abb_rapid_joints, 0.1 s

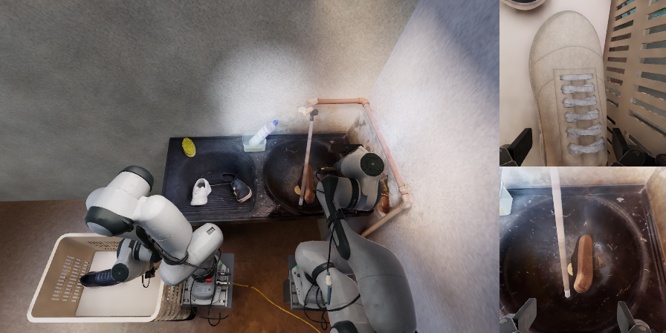R joints -1 -63 -9 -164 -6 128 -5, 348 -302 261, 46 0 -89, 0 -100 0, 89. L joints 47 21 32 -160 -97 151 74, 43 533 -151, 31 2 -95, 94 16 31, 89. Camera -184 33 1157, 52 2 -85, 3 -100 0
T_ROB_R: MoveAbsJ [-0.9,-63.3,-9.0,-163.8,-6.2,127.6,-4.9], vmax, fine, tool0;
T_ROB_R: g_MoveTo 89.1;
T_ROB_L: MoveAbsJ [47.1,21.1,31.6,-160.2,-97.5,151.4,73.8], vmax, fine, tool0;
T_ROB_L: g_MoveTo 88.6;

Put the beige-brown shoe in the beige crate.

T_ROB_L: MoveAbsJ [45.7,13.8,35.0,-163.3,-86.3,154.5,65.3], vmax, fine, tool0;
T_ROB_L: g_MoveTo 89.2;
